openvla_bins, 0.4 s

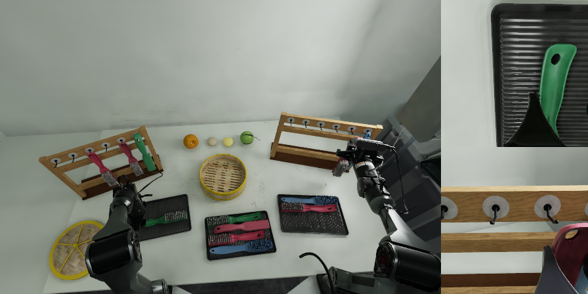R 503 -11 824, 24 -59 77, 97 17 -18, 28. L -314 289 877, -3 64 77, -19 -76 63, 45. Camera 926, -2 -62 -79

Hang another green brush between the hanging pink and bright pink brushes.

131 123 134 128 128 128 32 128 128 128 128 128 128 119
